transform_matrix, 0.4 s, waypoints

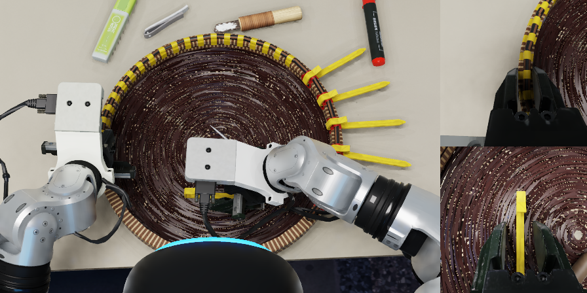R 258 17 16, 1 65 -76, 100 -3 -2, 27. L 329 162 46, 74 -2 -67, -2 -100 0, 14. Camera -2 0 864, 36 1 -93, 1 -100 -1
right matrix: 0.032 0.999 0.008 0.258 0.763 -0.030 0.646 0.017 0.646 -0.015 -0.763 0.016; gripper: 0.027
left matrix: 0.674 -0.023 0.739 0.329 -0.013 -1.000 -0.018 0.162 0.739 0.003 -0.674 0.046; gripper: 0.014

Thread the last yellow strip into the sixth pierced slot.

right matrix: 0.019 1.000 0.008 0.257 0.769 -0.020 0.639 0.020 0.639 -0.006 -0.769 0.011; gripper: 0.000
left matrix: 0.673 -0.022 0.739 0.329 -0.012 -1.000 -0.019 0.163 0.739 0.004 -0.673 0.046; gripper: 0.000
